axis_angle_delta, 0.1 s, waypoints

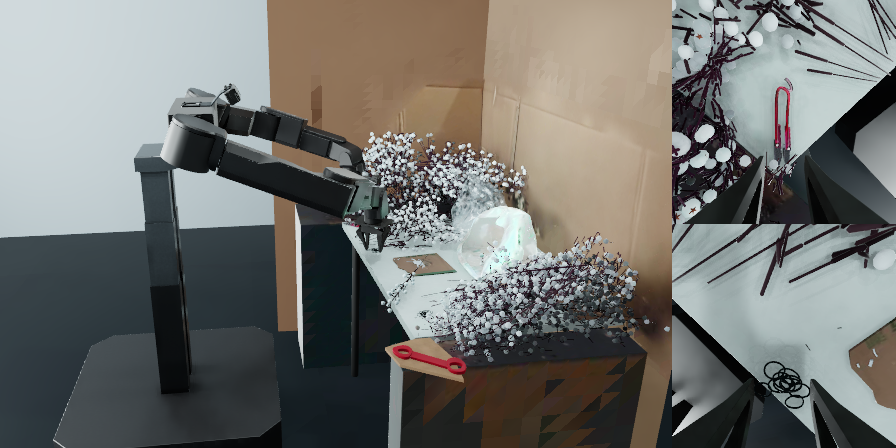R 502 64 34, 4 5 -100, 82 -57 0, 43. L 498 343 82, 12 -11 -99, -68 -73 0, 31. Camera 138 -1757 787, 13 93 -34, 99 -13 0

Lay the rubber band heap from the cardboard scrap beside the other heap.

right position: 0.4 -0.1 1.1; rotation: 0.47 -0.42 -0.78 0.6; gripper: 3.8
left position: 0.0 0.0 0.0; rotation: -0.68 -0.49 -0.55 0.5; gripper: 3.2
